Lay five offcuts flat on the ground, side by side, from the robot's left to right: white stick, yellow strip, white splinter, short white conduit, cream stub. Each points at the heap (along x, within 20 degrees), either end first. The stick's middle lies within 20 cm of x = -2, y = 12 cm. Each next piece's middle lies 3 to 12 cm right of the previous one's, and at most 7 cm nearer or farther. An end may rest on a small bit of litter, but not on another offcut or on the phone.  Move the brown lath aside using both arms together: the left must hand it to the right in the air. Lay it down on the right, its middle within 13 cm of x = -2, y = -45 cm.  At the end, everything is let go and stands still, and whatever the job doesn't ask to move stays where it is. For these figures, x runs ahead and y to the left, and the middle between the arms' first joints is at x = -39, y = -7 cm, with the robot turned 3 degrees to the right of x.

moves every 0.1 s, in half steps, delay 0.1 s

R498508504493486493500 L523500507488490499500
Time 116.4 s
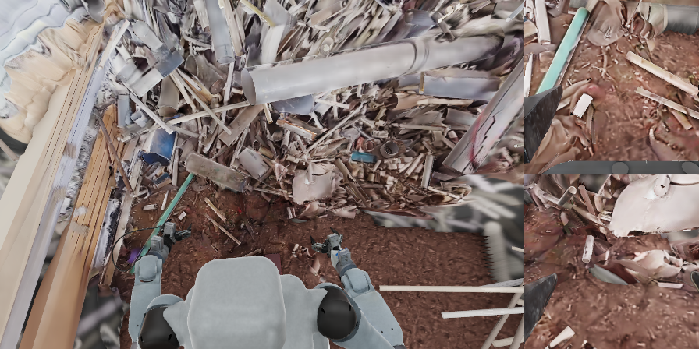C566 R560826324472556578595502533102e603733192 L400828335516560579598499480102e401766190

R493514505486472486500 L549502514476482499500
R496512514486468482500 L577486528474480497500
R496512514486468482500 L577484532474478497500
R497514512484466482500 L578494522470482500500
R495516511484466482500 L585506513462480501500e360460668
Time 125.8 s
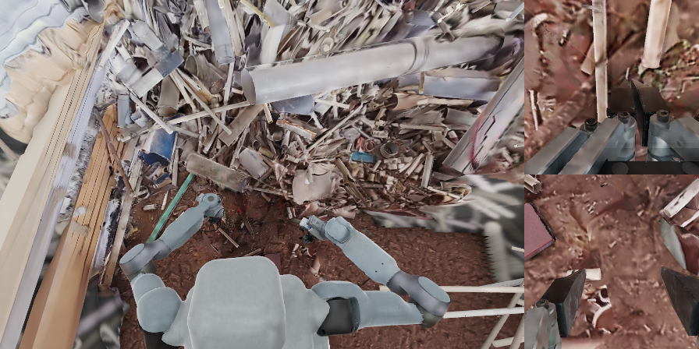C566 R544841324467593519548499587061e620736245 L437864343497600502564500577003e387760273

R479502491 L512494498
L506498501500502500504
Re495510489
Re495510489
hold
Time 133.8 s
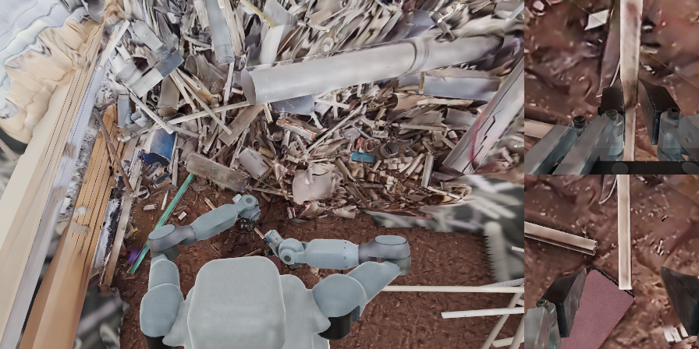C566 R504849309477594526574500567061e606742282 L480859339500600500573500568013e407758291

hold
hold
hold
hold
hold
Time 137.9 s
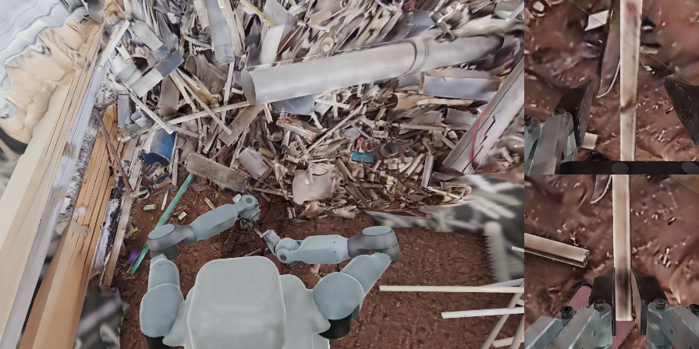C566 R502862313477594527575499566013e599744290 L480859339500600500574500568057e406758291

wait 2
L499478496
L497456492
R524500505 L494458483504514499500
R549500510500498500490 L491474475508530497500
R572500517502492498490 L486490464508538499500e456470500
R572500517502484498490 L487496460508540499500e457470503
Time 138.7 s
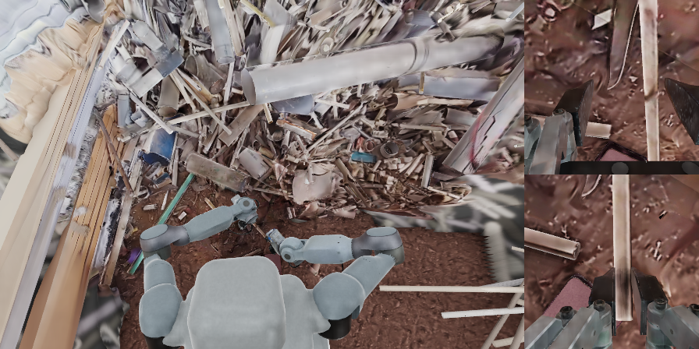C566 R506862313477594526574500567013e602742289 L479853336501600503580498560057e401755291

R572500517500482498490e535444494 L487498462508540499500
R576500520500482498490 L485504460508540499500
R578500524502482498490 L487506460508540499500
R578500522500484498490 L485508460508540499500
R578500520500484498490 L485508460508540499500
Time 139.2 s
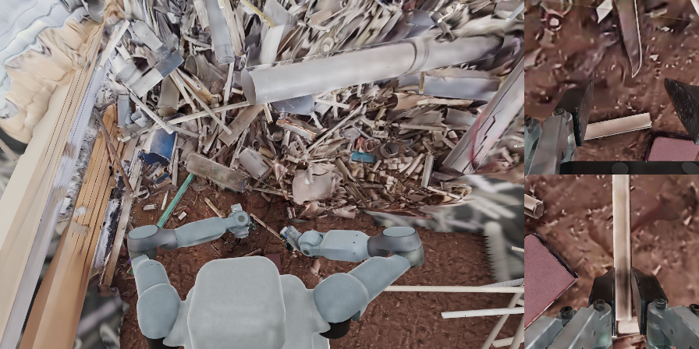C566 R524861317472594522561500579013e611729286 L475853326505599511597493525057e391749289

R578500524502484498490 L485508460508540499500
R578502522502484498490 L487508460508540499500
R578502522502484498490 L485510460506538499500
R578502520500484498490 L485510460506538499500
R578502520500482498490 L483510462508540499500e471492476
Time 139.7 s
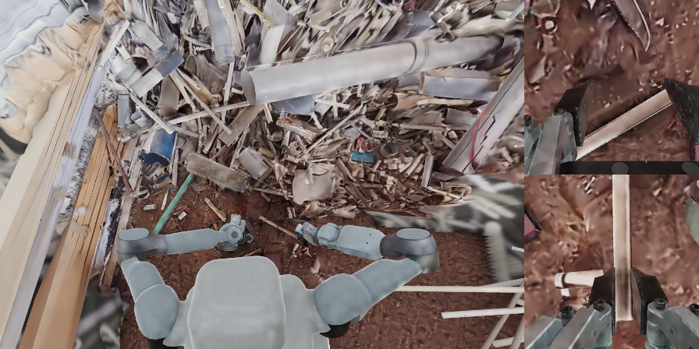C566 R542862320469593517547500588013e616720282 L472856318511598516599491489057e383745286

R578500522502482498490 L485510460508540499500e471492474
R580500522502484498490e513486477 L486512454506538499500
R580500522500484498490e511490479 L486512452506538499500
R578500524500484498490 L483510458506538499500
R578502522502484498490 L485510460508538499500
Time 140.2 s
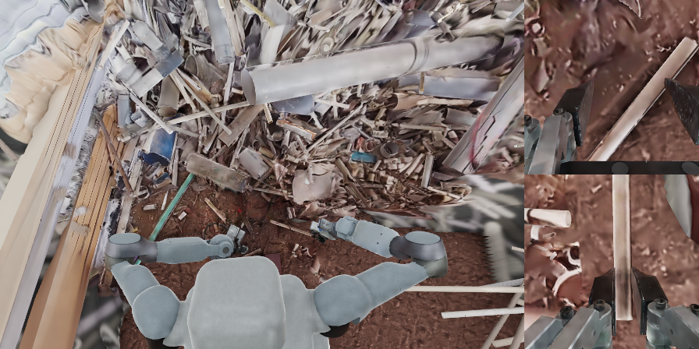C566 R559862324466594511532500595013e619716278 L468858309518597519589492455057e376742282

R578500524502484498490 L485510462508538501500
R580502518500484498490 L483510458506540501500
R580502522502484498490 L483510462508540499500
R580508520502484498490 L481510461508538499500
R578512518500482498490 L483510460506538499500e493472511
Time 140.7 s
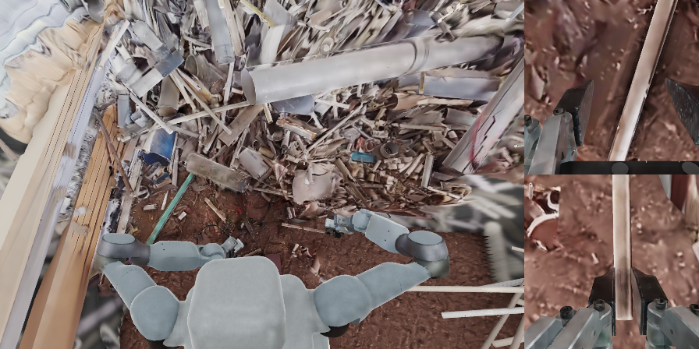C566 R577862328465593507516499599013e619715278 L465861300526595519567496426057e372736281

R572524517500482498490 L483510462506538499500e496472514
R570534517500482498490e484536518 L482510464508538499500
R555546509500484498490e477546519 L487508474504522500500
R539546509500488498490 L493504489500506502500
R526542505500490498490
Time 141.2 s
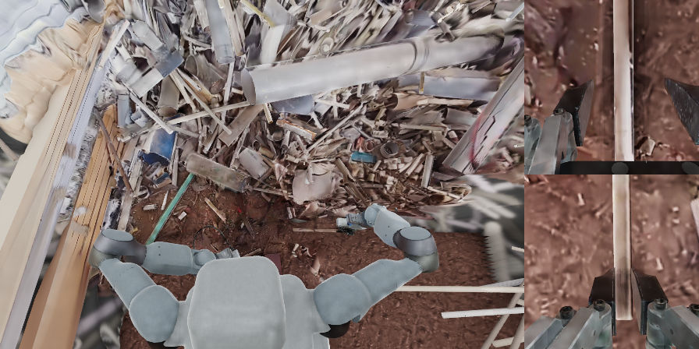C566 R591869331464593501501499600013e616721282 L462863293531594515545500411057e371731283

R518524504
R512522500
R506522499500498500490
R502524498 Le505492511
R504520499 Le504492513
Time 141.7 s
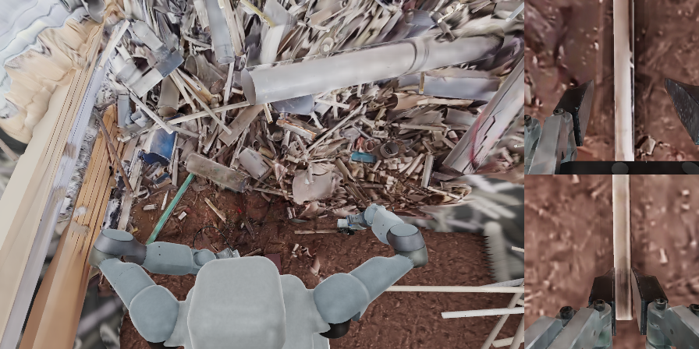C566 R594875332464593500497499600013e612727286 L462863293531594515545500411057e371731283

R504518499500498498490
R502516498
R502516500
R504516499
R502510498
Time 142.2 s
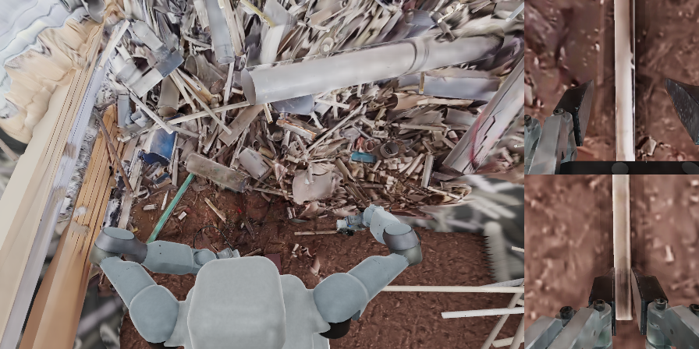C566 R594879332465594499496499600013e609731287 L462863293531594516544500410057e372731285

R502504498
hold
hold
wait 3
R500498500500498500538 L504518502500500500493
R500496500500498500538 L508538503500500500493
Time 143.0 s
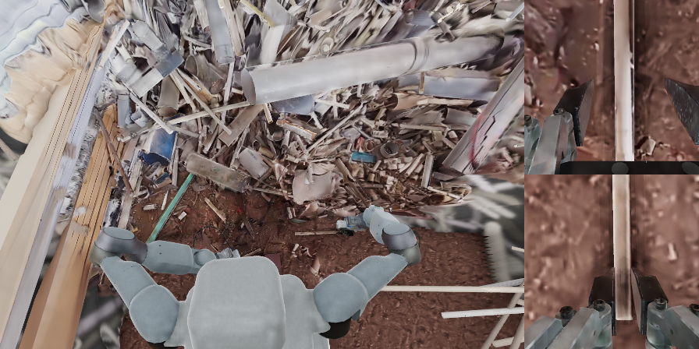C566 R594880332465594499496499600015e609731287 L462863293531594516545500410056e373731285

R502476502500500500532 L506554503500500500494
R504456502500500500513 L505558505
R508440503 L505560507
R504434502 L507560507
R498456504 L502538502
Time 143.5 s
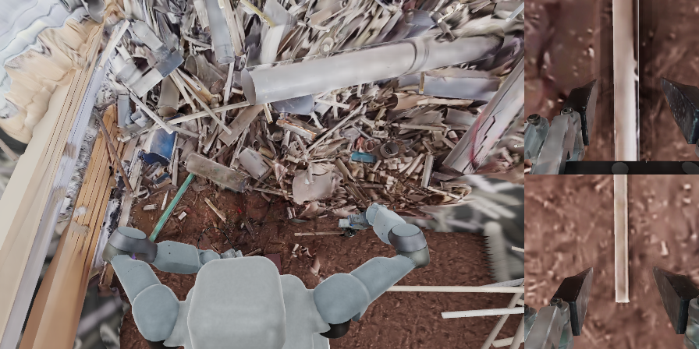C566 R596872332465594499495499600050e613725285 L465875294532594516544500410050e378738287

R498462504 L498514502e501514490
R496460500 Le495506489
R504456502
R500474504 L496504498
R495478505 L496504498
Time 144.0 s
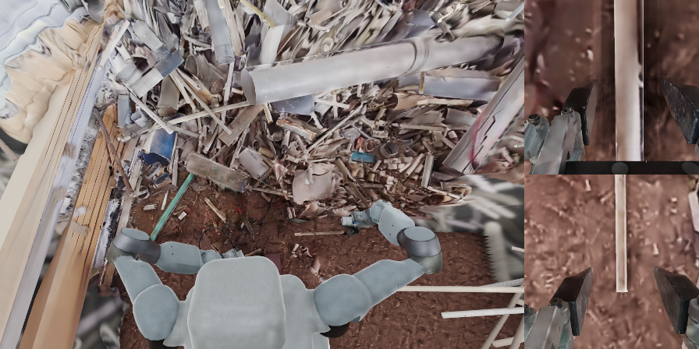C566 R596863332465594499495499600050e617718281 L465878295532594516544500410050e380741286

R498478504 L498502498
R500476504e510492481
R500478504e510494481
R498482502
R498484500
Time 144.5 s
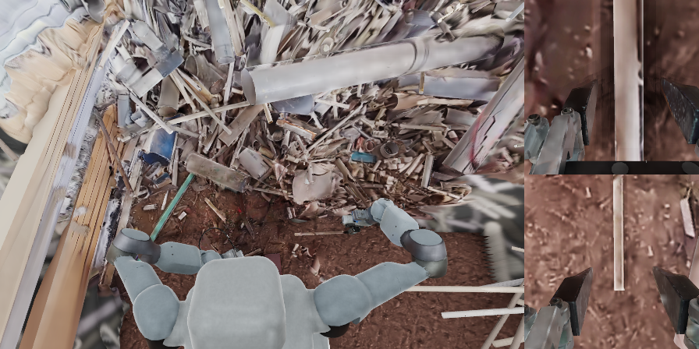C566 R596858332465594499495499600050e619716278 L465878295531594516544500410050e380741286

R500482500
R500484504
R500490504
R500494504
R501496504
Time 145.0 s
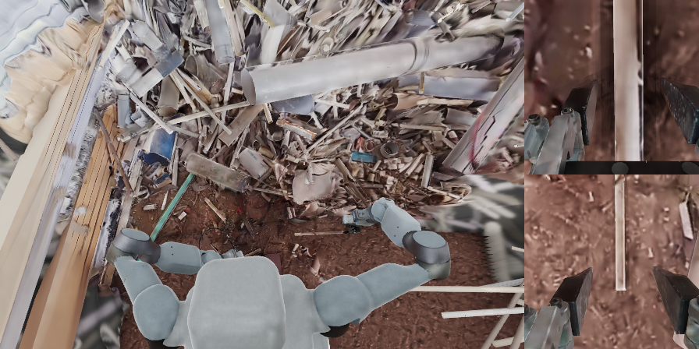C566 R595856332465594499495499600050e620715277 L465878295531594516544500410050e380741286

R501496504
R501496504
R502496502
hold
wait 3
L500500500500500500460
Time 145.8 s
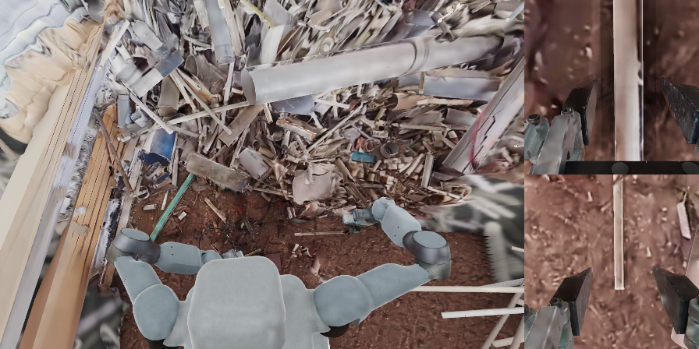C566 R596855332465594499495499600050e620714276 L465878295531594516544500410050e380741286

L500500500500500500460
L500500500500500500460
L500500500500500500479
L500500500500500500479
L500500500500500500479
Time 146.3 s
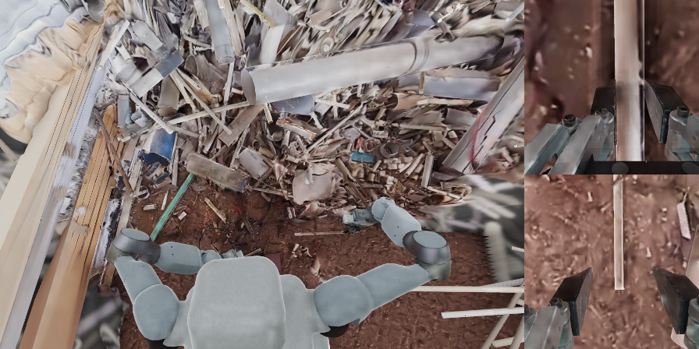C566 R596855332465594499495499600050e620714276 L465878295531594516544500410022e379741286

L498474500
L496448501
L481436506500488498490
L467440506500476498490
L447456503500470500490
L443468505500468498490
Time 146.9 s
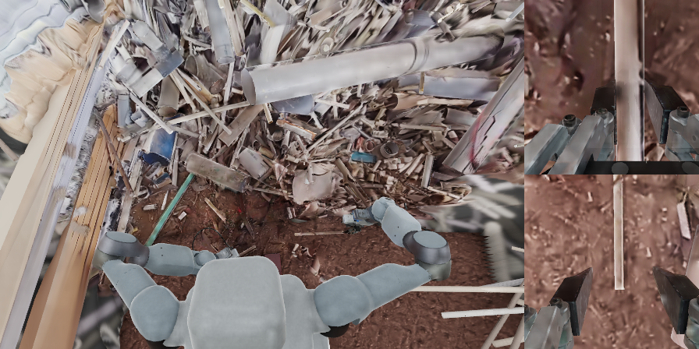C566 R596855332465594499495499600050e620714276 L458868295529594519554500416022e371735281

L435482508500466498490e452484435
L431490503500466500490e458488434
L431496503500464500490
L435498504500466498490
L431500503500466498490
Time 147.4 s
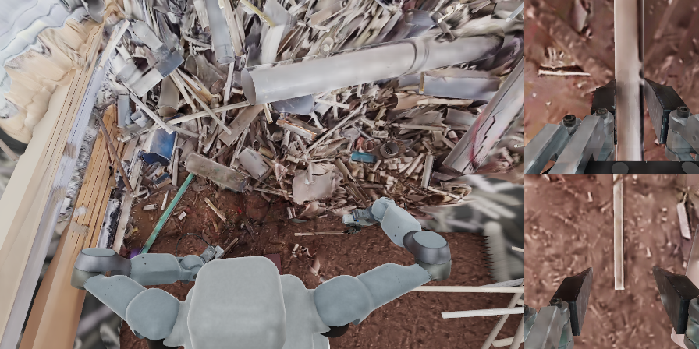C566 R596855332465594499495499600050e620714276 L441864297522594527577501436022e361730267

L427500505498466500490
L427500505498466500490
L426500509502464500490e480488451
L425500507500464500490e482490451
L427502505500464500490
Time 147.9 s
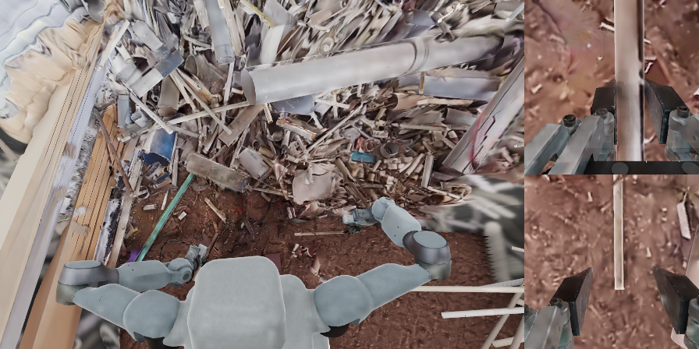C566 R596855332465594499495499600050e620714276 L423864298513594532593500462022e356726257

L426502509502466500490
L427504505500466500490
L425510505500466500490
L428514509500466500490
L455510504500480502490
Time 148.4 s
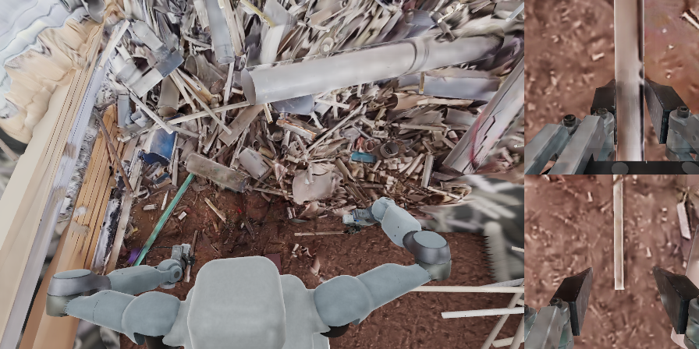C566 R596855332465594499495499600050e620714276 L407865299504594535599499490022e353723250

L465518506500482502490
L467526504500478500490
L463530503500480500490e505520493
L477518503500490500490e503512490
L492518501500494500490
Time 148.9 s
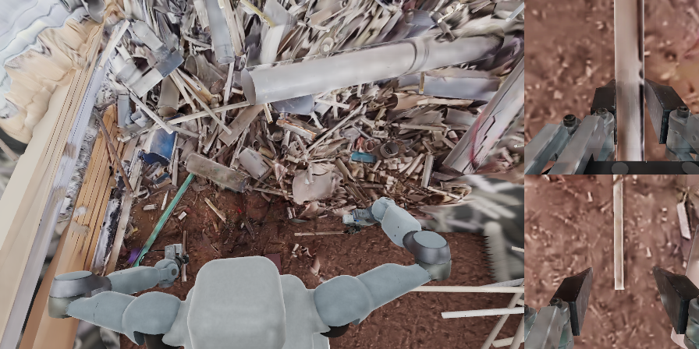C566 R596855332465594499495499600050e620714276 L396870300497594534600500510022e354725249

L500522502
L500524500500496500490
L498520502
L498516502500496500490
L498516502
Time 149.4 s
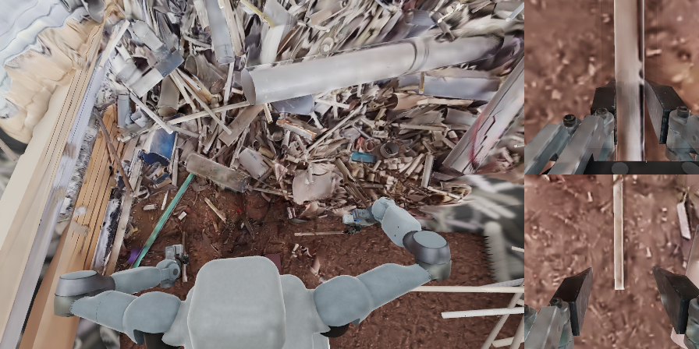C566 R596855332465594499495499600050e620714276 L395875300495594534599500513022e355728250

L500516502
L500516502500498498490
L500510502
L500504500
hold
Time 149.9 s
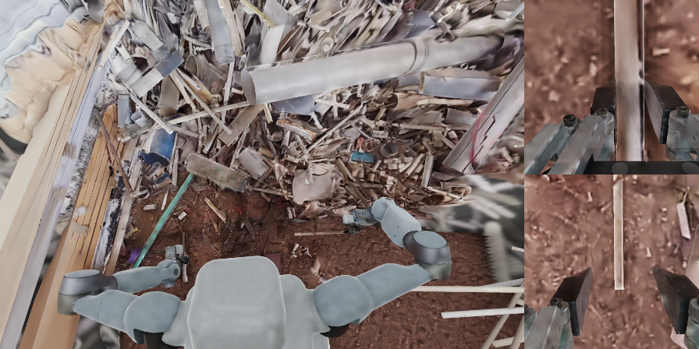C566 R596855332465594499495499600050e620714276 L395878300495594534599500514022e356730250

L504500502
L504500502
L504500502
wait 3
L500498500500498500531
L500498500500500500531
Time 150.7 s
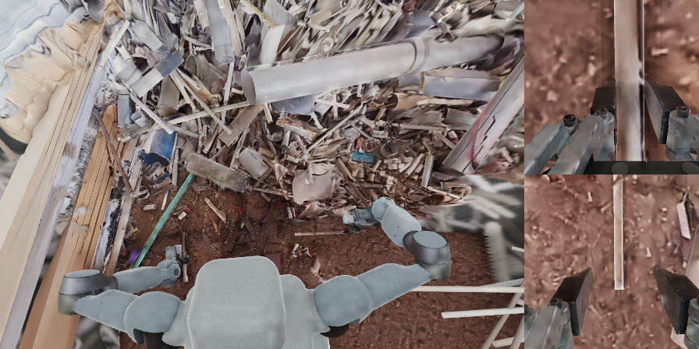C566 R596855332465594499495499600050e620714276 L395878300495594534599500515023e356730250

L500474498500500500527
L500454496500500500510
L507438507502494500500
L518436518502488498500
L530446536500484496500
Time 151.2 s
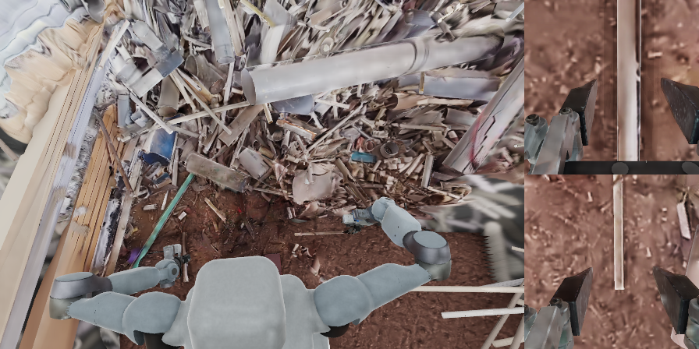C566 R596855332465594499495499600050e620714276 L395869300494594534598500518051e354726248

L532458548500484498500
L539470561502486498500
L540480564502486498500
L536490565502484498500e517536524
L534494567502484498500e521540525
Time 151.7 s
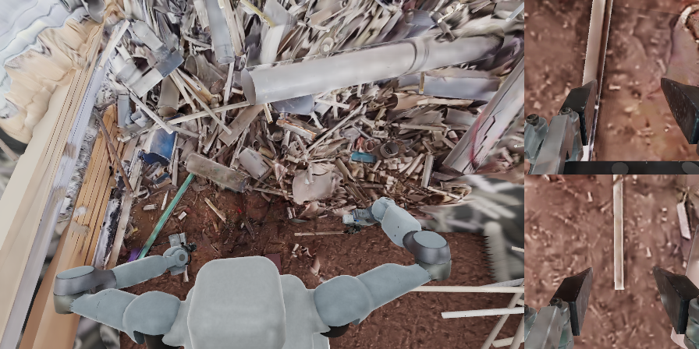C566 R596855332465594499495499600050e620714276 L404862312491594533595498531051e355728252

L531498560500484498500
L531498558500484498500
L528496564502484500500
L530494566502484500500
L530496566502484498500
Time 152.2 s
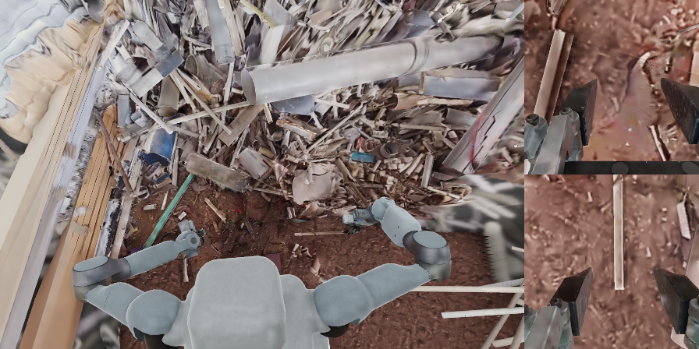C566 R596855332465594499495499600050e620714276 L412861327487594532589497545051e362737261

L528496566502482498500
L526496564502482500500
L530494566502484500500e540536531
L528496566500484500500e543536530
L528498562500482498500
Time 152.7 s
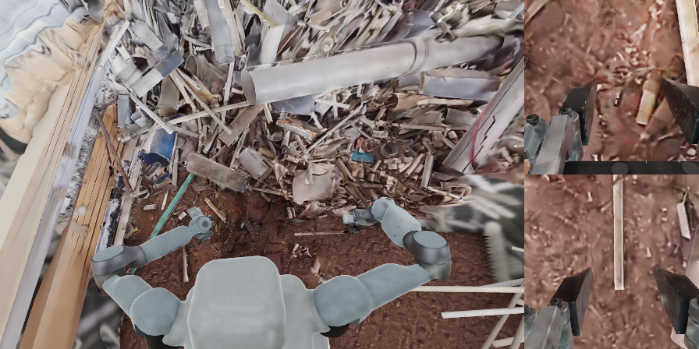C566 R596855332465594499495499600050e620714276 L421860343484594531582495557051e371744270

L525500554500484498500
L520498549502486500500
L513496540502488500500
L507498523500494500500
L503498521500494500500
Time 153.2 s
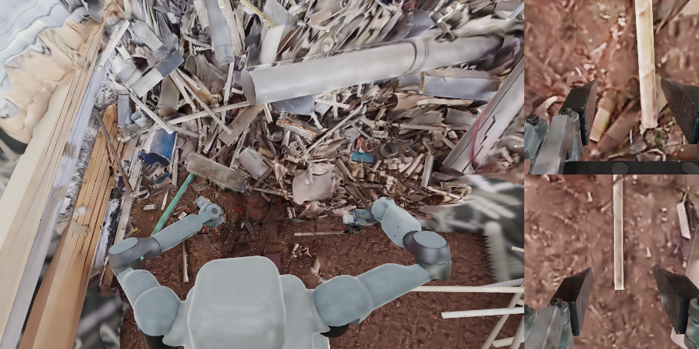C566 R596855332465594499495499600050e620714276 L428860354482594530575494566051e380750277

L506500519
L507498521500494500500
L504498517
L504498517500496500500
L504498515
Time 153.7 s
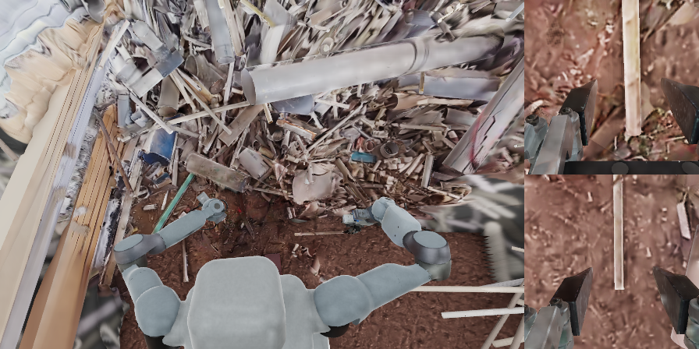C566 R596855332465594499495499600050e620714276 L430859358481594529573494568051e383751280

L502498514500496500500
L502498512
L501498506
hold
hold
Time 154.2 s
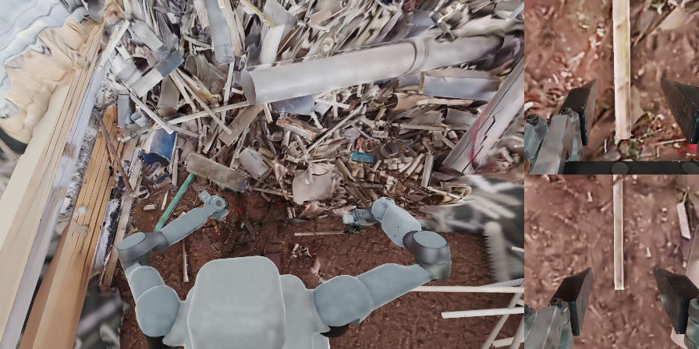C566 R596855332465594499495499600050e620714276 L431859361481594529572493570051e385752282

hold
L498520504500498500486
L495540505500498500486
L494552501498500502490
L490548499
L492540499
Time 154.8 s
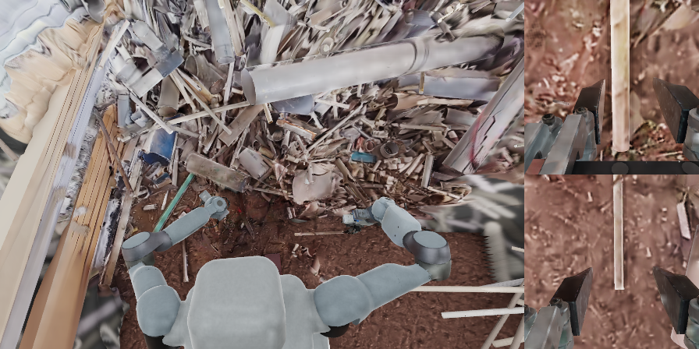C566 R596855332465594499495499600050e620714276 L431865362481594529571493570039e388754283

L492526497
L495522495
L496522500
L496522498
L494520497
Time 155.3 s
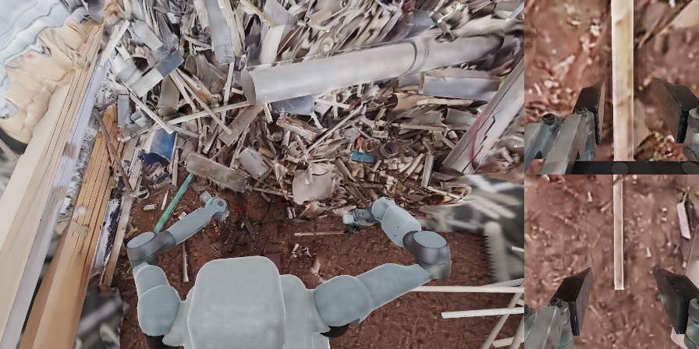C566 R596855332465594499495499600050e620714276 L430871363480594529571494570039e391756283

L496520498e509514491
L496520498e509514491
L499520496
L498512498
L498506498
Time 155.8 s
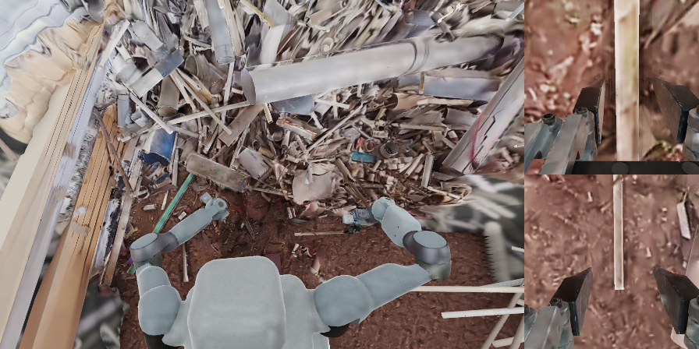C566 R596855332465594499495499600050e620714276 L429875364480594528571494570039e393758282

hold
hold
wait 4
L500500500500500500461
L500500500500500500461
L500500500500500500472
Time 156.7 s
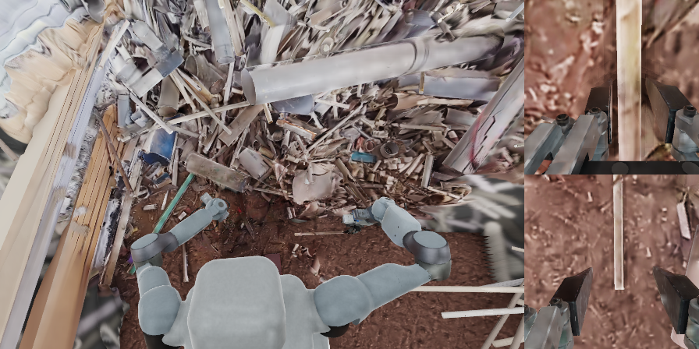C566 R596855332465594499495499600050e620714276 L429876363480594528571494570023e393758282

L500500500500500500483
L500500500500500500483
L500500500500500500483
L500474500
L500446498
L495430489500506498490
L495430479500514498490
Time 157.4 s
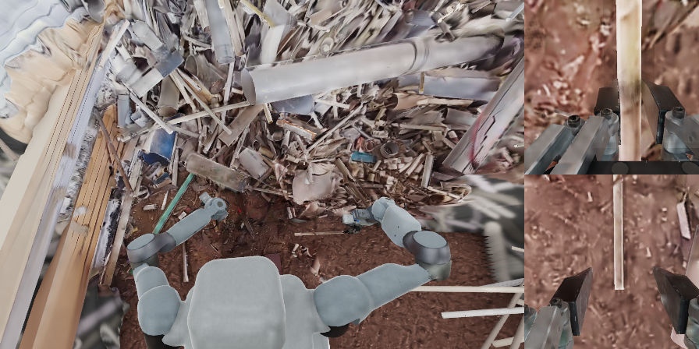C566 R596855332465594499495499600050e620714276 L428870362480594528572495569018e390756281

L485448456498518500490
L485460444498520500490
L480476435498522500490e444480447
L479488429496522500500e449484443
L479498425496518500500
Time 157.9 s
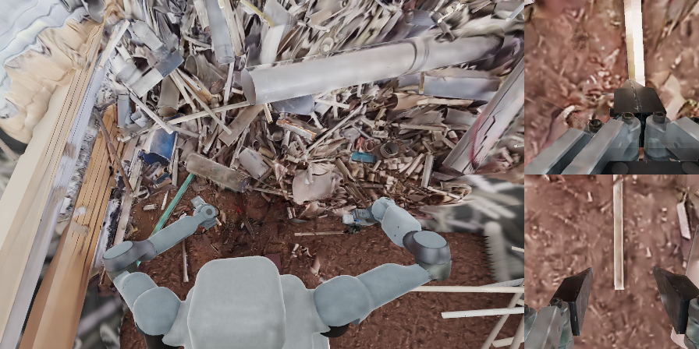C566 R596855332465594499495499600050e620714276 L423860350484594529582496557000e376749273

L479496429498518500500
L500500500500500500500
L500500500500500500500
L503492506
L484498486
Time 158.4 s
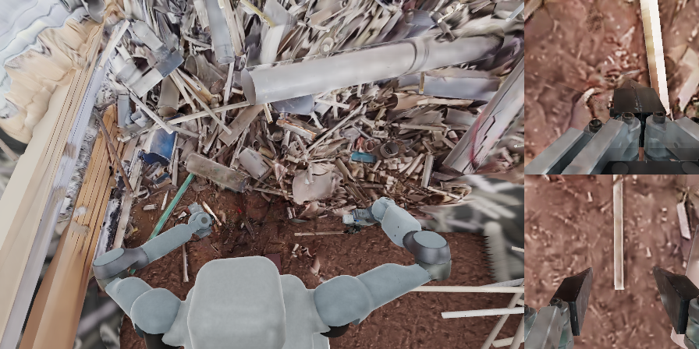C566 R596855332465594499495499600050e620714276 L420859343486594530586496551000e371747267

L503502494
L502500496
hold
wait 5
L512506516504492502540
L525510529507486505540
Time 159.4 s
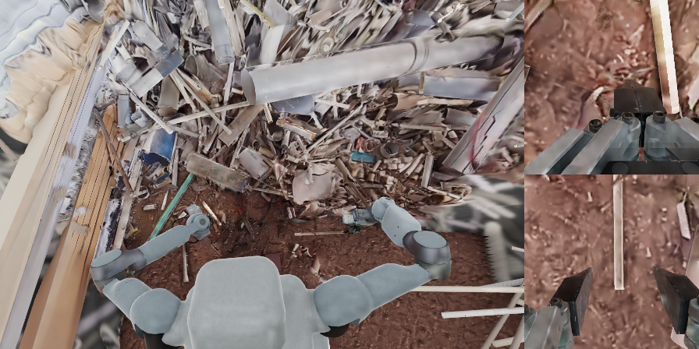C566 R596855332465594499495499600050e620714276 L419859342485594530586497552004e370747267

L532512530508488503540
L519510525508490503525
L509508521506492503513
L514506516504492500505
L510504515504494502500
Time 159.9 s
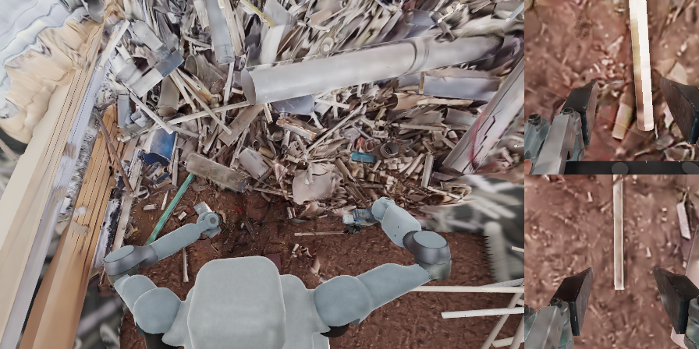C566 R596855332465594499495499600050e620714276 L425861348481592534581496558050e376752271

L508504513504494502500
L508506513504494500500
L509506511504494500500
L509504511
L505502507
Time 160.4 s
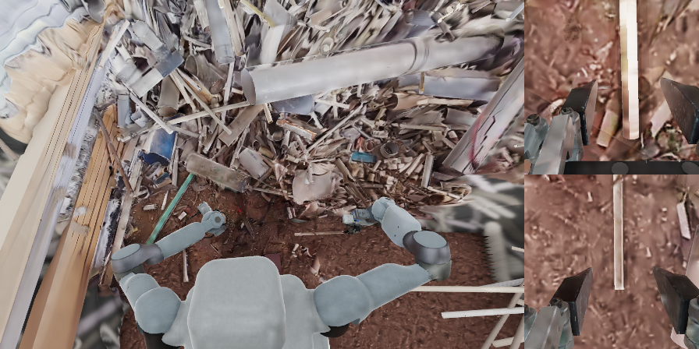C566 R596855332465594499495499600050e620714276 L427862351478591536578495562051e380754273

L499500506
L500500504
hold
hold
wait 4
L495518507500498502487
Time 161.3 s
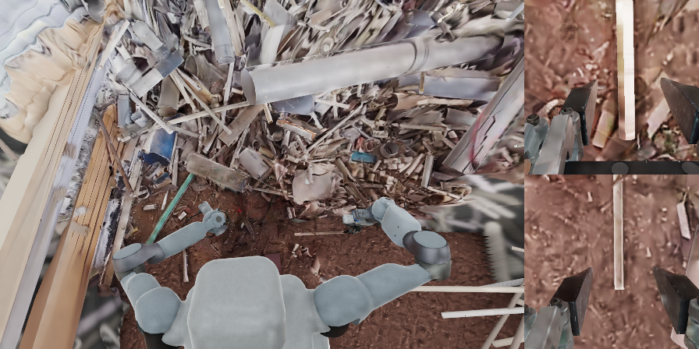C566 R596855332465594499495499600050e620714276 L428863352477591536578495563051e381755273

L490536515500498502487
L488544517500498500490
L483542510
L487536506
L492522503
